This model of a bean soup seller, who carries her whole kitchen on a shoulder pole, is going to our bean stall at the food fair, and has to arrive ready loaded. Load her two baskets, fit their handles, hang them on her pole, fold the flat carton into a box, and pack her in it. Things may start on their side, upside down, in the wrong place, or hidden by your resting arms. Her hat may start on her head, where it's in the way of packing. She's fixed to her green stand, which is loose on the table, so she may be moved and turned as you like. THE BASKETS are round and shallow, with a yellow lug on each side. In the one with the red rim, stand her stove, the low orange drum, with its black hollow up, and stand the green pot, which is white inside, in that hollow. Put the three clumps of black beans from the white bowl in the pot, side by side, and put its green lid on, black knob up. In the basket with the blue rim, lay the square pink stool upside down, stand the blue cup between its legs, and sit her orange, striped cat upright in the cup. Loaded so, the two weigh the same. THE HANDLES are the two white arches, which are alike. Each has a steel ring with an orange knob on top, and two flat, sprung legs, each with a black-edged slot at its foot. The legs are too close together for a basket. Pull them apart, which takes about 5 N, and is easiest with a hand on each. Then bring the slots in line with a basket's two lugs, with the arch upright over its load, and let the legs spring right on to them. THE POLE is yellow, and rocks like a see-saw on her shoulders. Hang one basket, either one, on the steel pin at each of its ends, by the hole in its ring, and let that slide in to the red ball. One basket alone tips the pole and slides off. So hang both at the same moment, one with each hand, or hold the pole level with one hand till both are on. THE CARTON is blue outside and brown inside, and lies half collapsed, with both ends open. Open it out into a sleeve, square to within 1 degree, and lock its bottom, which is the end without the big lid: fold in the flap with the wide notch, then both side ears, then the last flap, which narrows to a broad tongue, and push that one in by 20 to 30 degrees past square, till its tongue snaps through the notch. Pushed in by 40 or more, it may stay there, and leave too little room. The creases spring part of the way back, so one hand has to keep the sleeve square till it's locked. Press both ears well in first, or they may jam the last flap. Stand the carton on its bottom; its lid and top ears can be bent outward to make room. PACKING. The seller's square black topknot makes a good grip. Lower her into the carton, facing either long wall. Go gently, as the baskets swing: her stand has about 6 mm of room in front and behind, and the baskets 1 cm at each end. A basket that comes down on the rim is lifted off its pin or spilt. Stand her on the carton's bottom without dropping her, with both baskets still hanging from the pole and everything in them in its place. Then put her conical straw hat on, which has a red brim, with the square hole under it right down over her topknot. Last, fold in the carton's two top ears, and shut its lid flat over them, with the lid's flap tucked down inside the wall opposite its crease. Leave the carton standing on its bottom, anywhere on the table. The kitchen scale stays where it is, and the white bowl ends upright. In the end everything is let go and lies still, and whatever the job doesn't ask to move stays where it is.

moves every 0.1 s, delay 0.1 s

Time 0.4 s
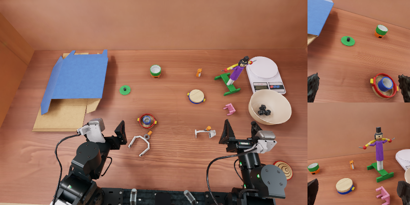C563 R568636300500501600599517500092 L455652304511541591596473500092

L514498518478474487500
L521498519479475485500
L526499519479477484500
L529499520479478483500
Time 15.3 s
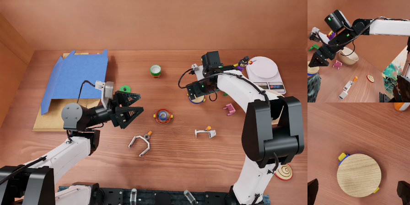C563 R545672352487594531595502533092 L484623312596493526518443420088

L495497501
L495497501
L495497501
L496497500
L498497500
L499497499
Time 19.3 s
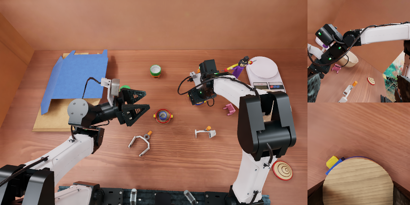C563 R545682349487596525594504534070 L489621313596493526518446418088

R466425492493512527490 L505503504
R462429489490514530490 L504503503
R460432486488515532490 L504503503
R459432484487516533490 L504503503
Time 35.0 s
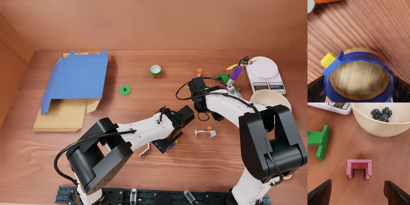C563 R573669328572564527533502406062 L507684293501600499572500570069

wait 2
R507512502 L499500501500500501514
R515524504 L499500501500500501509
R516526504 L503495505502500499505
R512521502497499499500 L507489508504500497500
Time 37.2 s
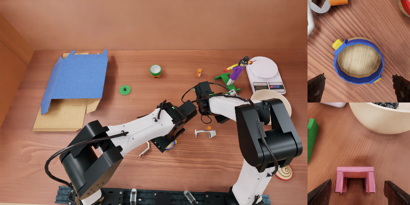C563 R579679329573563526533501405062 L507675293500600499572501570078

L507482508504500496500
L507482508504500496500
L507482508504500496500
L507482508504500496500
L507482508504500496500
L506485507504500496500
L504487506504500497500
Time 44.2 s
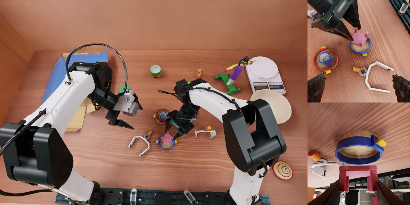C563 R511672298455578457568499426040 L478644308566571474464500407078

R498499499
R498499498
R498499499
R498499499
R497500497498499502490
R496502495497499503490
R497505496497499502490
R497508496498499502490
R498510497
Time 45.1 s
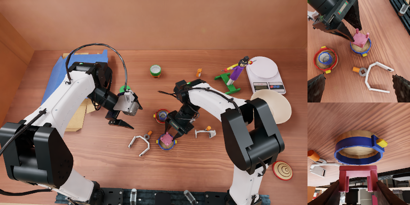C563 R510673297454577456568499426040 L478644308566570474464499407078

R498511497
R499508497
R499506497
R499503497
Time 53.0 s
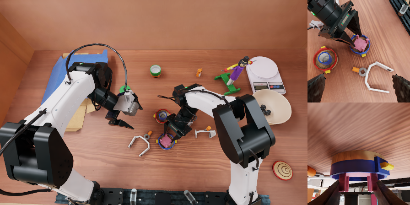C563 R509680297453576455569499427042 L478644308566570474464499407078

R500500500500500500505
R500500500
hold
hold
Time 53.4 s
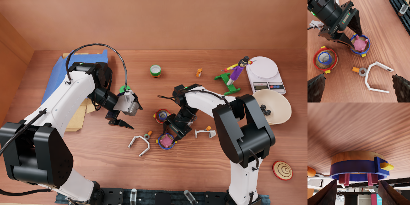C563 R509680297453576455569499427049 L478644308566570474464499407078

hold
R498496503502500501500
R497491507504500502500
R497485507504500502500
R497478507504500502500
R497463507504500502500
R495449510506500503500
R487459540518496503500
R480476568528493502500
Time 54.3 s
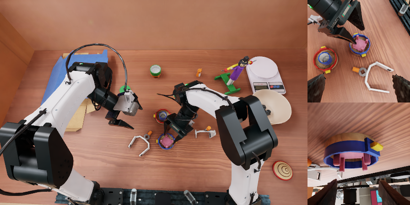C563 R510673297454575453569496427049 L478644308566570474464499407078

R482493583532489498500
R488507582531488493500
R499511583531488490500
R506507587533488489500
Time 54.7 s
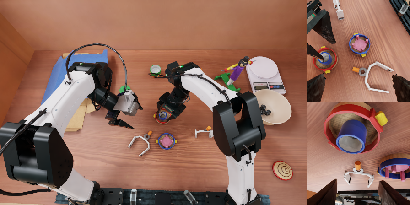C563 R504670321458587473574515435049 L478644308566570474464499407078

R517500589535488487500
R527497589535488484500
R545492587534490481493
R557489585533491480493
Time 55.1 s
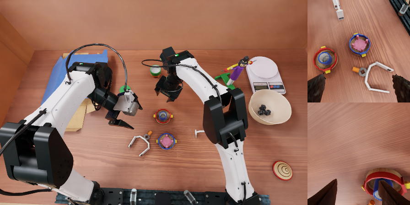C563 R505672346470595498584525452047 L478644308566570474464499407078

R569484576531492478500
R574481568529493477500
R579477559526495475500
R582473552524496475500
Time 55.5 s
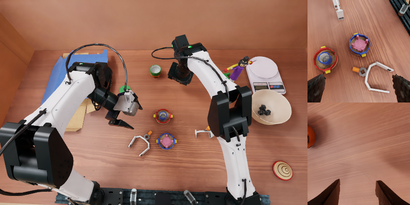C563 R524670367487596525591521465043 L478644308566570474464499407078

R580474542521497476500
R578474532519498477500
R556481520514499483500
R535487511510499489500
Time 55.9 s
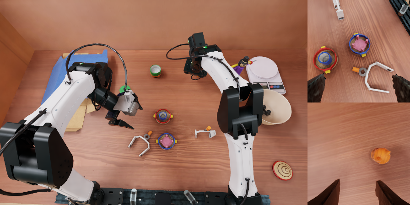C563 R543672379504591540595509471043 L478644308566570474464499407078

R518462506507499493500
R512436504505500495500
R510410507508501497500
R508396515513501499500
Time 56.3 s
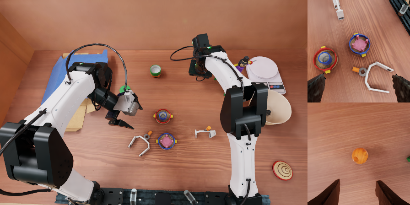C563 R550673377510592538596500473043 L478644308566570474464499407078

R509397501512501499500
R510399492512500499500
R508406478511498498500
R504401472513497499500
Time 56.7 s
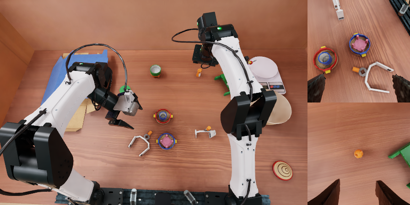C563 R550647375510591540597501474043 L478644308566570474464499407078

R492409461514497499500
R480423453514496499500
R464445443512495499500
R458463440509497499500
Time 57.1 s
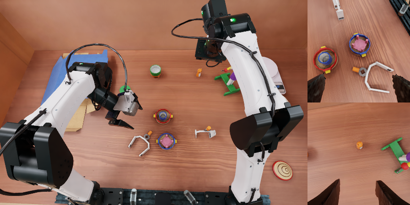C563 R547628365509588547598502478043 L478644308566570474464499407078

R466473440508499499500
R477476443509501500500
R497476446510501500500 L513510509505505511500
R510476447511501501500 L527520519511509521500
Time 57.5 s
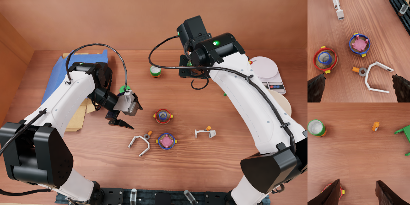C563 R530624342505586550599501488043 L478645308566571475464500407078

R530479450511501500500 L536526525513511531500
R542483452510500500500 L534526528515510535500
R555488454509499499500 L527525531517508537476
R564492456509497499500 L523525533519507538476
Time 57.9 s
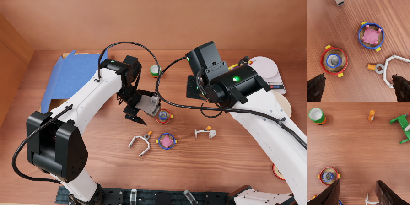C563 R536622324503583556599503490043 L491652314542588478449502414072

R561499454508495499500 L523527536520507537478
R552505452507493499500 L525530538521507535489
R532518449506491500500 L514523529516504525494
R517529448506491500500 L503513519511500515500
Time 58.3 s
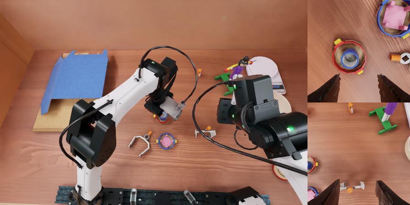C563 R556625307504579561600502491043 L502663322508599491439497421044

R506523465504492500500 L498506515508499507500
R503512485504496500500 L501506513507499504500
R501507497503498500500 L501509508505499503500
R502512497 L500509505503499503500
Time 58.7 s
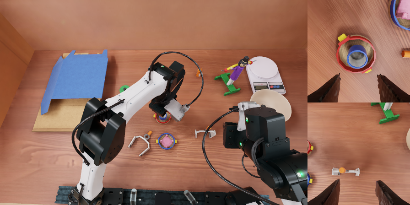C563 R558633296500578563600502498043 L503667325501600498439499421044

R502509498 L498507501501499503500
R502504499504500501500 L498505500501499503500
R501498500504500501500 L498504500501499503500
R501496499503500501500 L498503500501499503500
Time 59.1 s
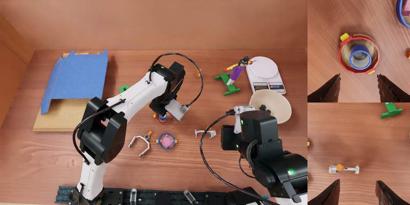C563 R558638295500578562600501499043 L503668326501600499439499421044

R501494500503500501500 L499502501
R502494500503501501500 L499502501
R502494500503500501500 L499502501
R502494500503500501500 L499502501
R502494500503500500500 L499502501
R502494500504501500500
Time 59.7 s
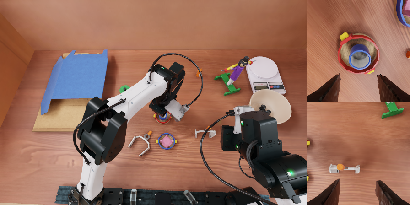C563 R558639295499579562600502499042 L503669326500600499440499420044

R502494500504501500500
R503494500503501501500
R503494501503501501500
R502494501503501501500
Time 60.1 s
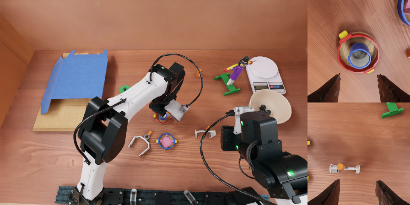C563 R558639295499578562600502499042 L502669326499600499440499420044

R502494501503501500500
R502494501504501500500 L502499499
R502494501504501501500 L502499499
R502494501503501501500
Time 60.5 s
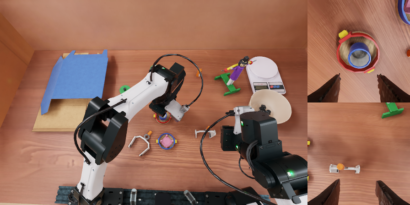C563 R558639295499578562600502499042 L502669326498600500440498420044

R502494500503501501500
R502493500503501501500
R502493500503501501500
R502493501503501500500
R502493501503501500500
R503493501503501501500
R503493500503501501500
R502493500503501501500
R502493500503501500500
R502493500503501500500 L500513500
R503493501503501500500 L500528500
R503493501503501501500 L498532497
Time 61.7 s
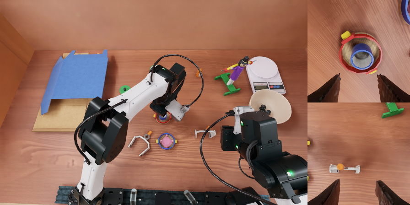C563 R558639295499578562600502499042 L503670327499600501440501420044

R502493500503501501500 L496530494497501502500
R502493500503501501500 L496522495
R502493500503501500500 L497518496
R502493500503501500500 L497514496
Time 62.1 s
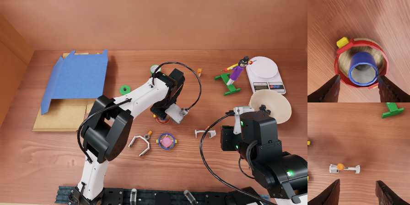C563 R558639295499578562600502499042 L503678327499600501440500420044

R502493501503501501500 L497513496
R503493501503501501500 L497511496
R502493500503501501500 L498509497
R502493500503501500500 L498507497
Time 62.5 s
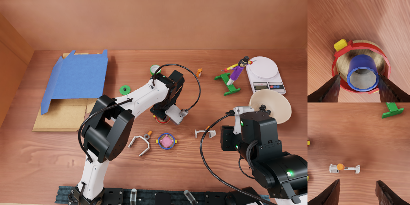C563 R558639295499578562600502499042 L503680327499600501440500420044

R502493501503501500500 L498507497
R503493501503501501500 L498506497
R503493500503501501500 L498506497
R502493500503501501500 L498506497
R502493500503501500500 L498506497
R502493501503501500500 L498506498
R503493501503501500500 L499504498
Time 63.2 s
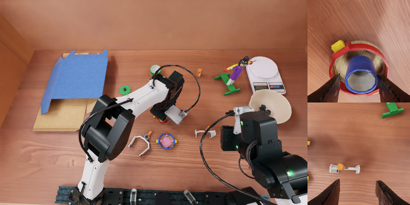C563 R558639295499578562600502499042 L502680326499600500440499420044

R503493500503501501500 L499502499
R502493500503501501500
R502493500503501501500
R502493501503501500500
R502493500503501500500
R502493500503501501500
R503493501503501501500
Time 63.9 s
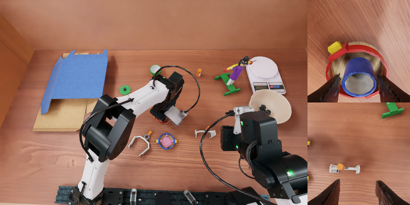C563 R558639295499578562600502499042 L502681326498600500440499420044

R502493501503501501500
R502493500503501500500
R502493500503501500500
R503493501503501501500
R503493501503501501500
R502493500503501501500
R502493500503501500500
R502493501503501500500
R503466498511501501500 L500500500500499500482
R503439496519501501500 L500500500500499500482
R502416496526501502500 L503493504502500498491
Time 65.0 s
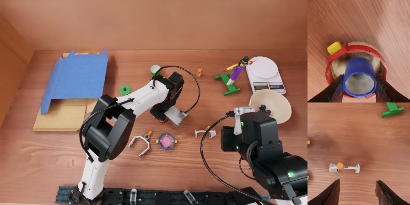C563 R558637294499577563600502500042 L502681326498600500439499420034

R503408497529502501500 L505487507503500497493
R506445497520504501500 L505481507503500497493
R509480498512505500500 L505475507503500497492
R509497498507505500500 L506462508504499497490
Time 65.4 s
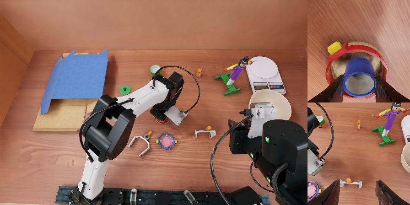C563 R557616293496560580600503503042 L502681326498600499439498420034

R507503498504504500500 L506450509505499496490
R506498499504503500500 L508449488505503496490
R505495499504503501500 L510451466505506496490
R505493499504503501500 L510456446504509497490
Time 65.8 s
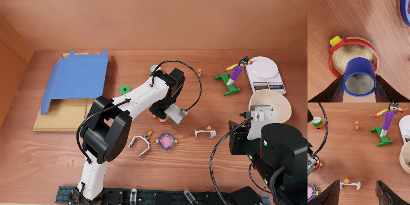C563 R557618293497560580600502502042 L502673323497600499438497421034

R505493499504503501500 L507464437502510499490
R505493499504503501500 L503476446501507499490
R505493499504503501500 L501485456501504499490
R505493499504503501500 L500497475
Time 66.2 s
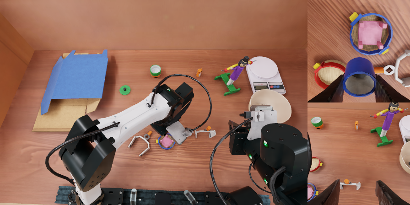C563 R557618293497560580600502502042 L504665304497600499428497430034

R505493499504503501500 L500505488
R505494499503503500500 L501504498502497498490
R504497500 L501500499502498498490
R502498500 L502496500502498498490
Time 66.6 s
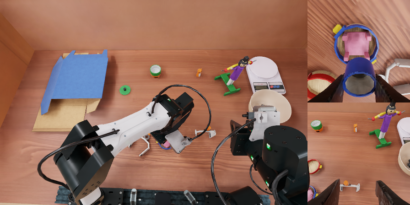C563 R558617293499557582600502500042 L503669299496600499428496431034

R501498500 L501495500
L502493500
L502493500
L502493501
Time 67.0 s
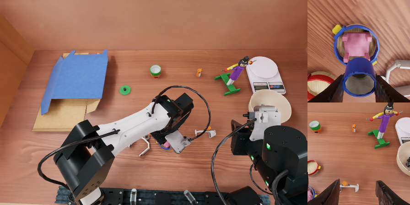C563 R559617293500557582600502499042 L503670299497600499428497431034

L502493501
L502493501
L502493501
L502493501
L502493501
L502493501
L502493500
L502495500
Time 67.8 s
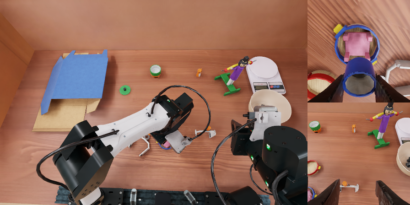C563 R559617293500557582600502499042 L503669299497600499429498430034

L501497500
hold
hold
L505502496
L510506493
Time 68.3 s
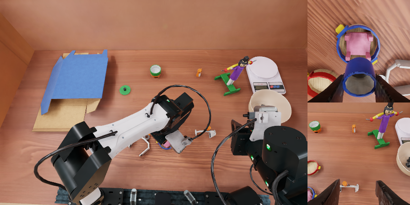C563 R559617293500557582600502499042 L503668299498600500429498430034

L509509494
L503513496
L498516498
L497518497
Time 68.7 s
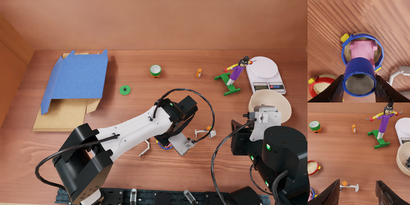C563 R559617293500557582600502499042 L506669298500600502429502430034

L497517497497500502490
L496516497497500503490
L497514497497500503490
L497514497497500503490
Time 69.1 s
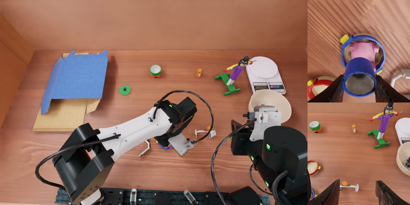C563 R559617293500557582600502499042 L506671298501600502429502430034

L497513497497500503490
L497513497497500503490
L497513497497500503490
L497513497497500503490
L497513497497500503490
L496513497497500503490
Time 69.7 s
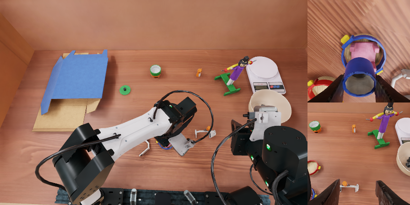C563 R559617293500557582600502499042 L507671298501600502429502430034

L497511497497500502490
L498506498
L500503500
L499503499
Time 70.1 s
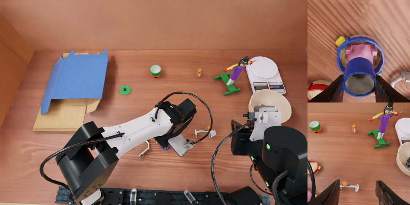C563 R559617293500557582600502499042 L506673297499600501429500430034

L499503499
L499503499
L499503499
L499503500
L500502500
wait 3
L500507500
L500513500
L499515500
L497515499
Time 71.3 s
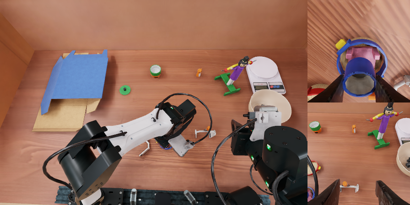C563 R559617293500557582600502499042 L506676297500600500429500430034

L498510499
L498507499
L499504500
L499502500
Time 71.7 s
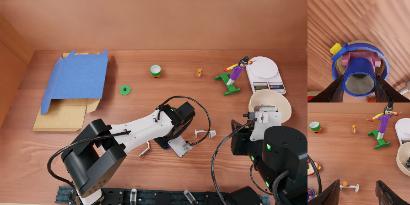C563 R559617293500557582600502499042 L506679297499600500429499430034

hold
hold
hold
R500479504 L499501500500500501514
R500458508 L499501500500500500509
